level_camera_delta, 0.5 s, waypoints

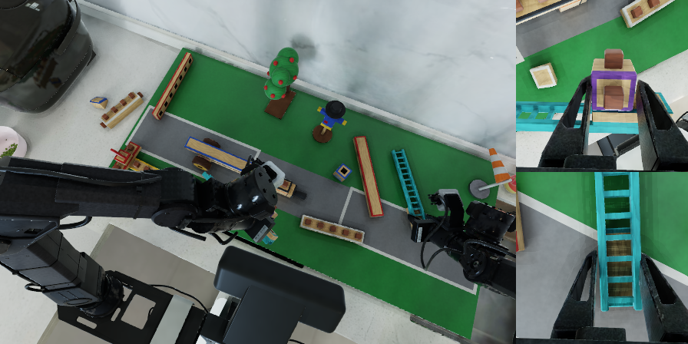R 407 694 88, -1 86 51, 100 -1 4, 32. L 12 557 81, 47 88 12, 66 -25 -71, 31. Camera 740, 0 96 29, 100 0 0

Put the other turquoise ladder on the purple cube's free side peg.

R478465491495497509468 L500500500500500500469
